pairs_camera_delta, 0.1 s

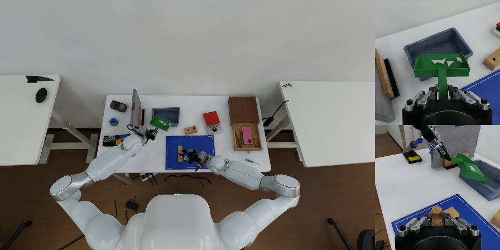R -46 178 1315, -73 -13 68, 48 -80 36, 21. L -214 42 1343, 24 -20 95, 91 38 -16, 18. Camera 1375, 2 -40 -91

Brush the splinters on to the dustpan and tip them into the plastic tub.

R: position x=+0 y=+0 z=+0 grip=-21 | L: position x=+8 y=-30 z=-15 rotation rx=-8.6 ry=-3.5 rz=+1.4 grip=-18
